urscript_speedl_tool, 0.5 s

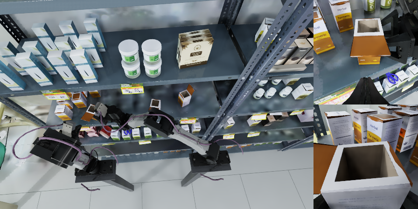R -394 912 486, -91 19 35, 36 -1 93, 56. L -453 867 371, 30 38 87, 94 3 -33, 0. Camera 974, -2 86 51, 100 2 0

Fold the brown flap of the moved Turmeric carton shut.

speedl(in_tool([0.002, 0.002, 0.001, 0.00, 0.00, 0.00]), a=5) # right
rq_move(111) # right
speedl(in_tool([0.000, 0.000, 0.000, 0.01, 0.01, 0.00]), a=5) # left
rq_move(255) # left
